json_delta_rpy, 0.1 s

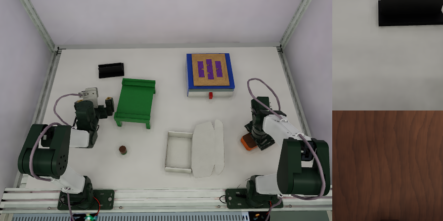R 235 -362 22, 16 -27 -95, -90 -44 -2, 60. L 388 303 68, 91 6 -41, 8 -100 2, 93. Camera -168 6 954, 50 0 -87, -1 -100 -1

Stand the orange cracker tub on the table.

{"right": {"position": {"x": 0.0, "y": -0.3, "z": 0.0}, "grip": 0.59}}
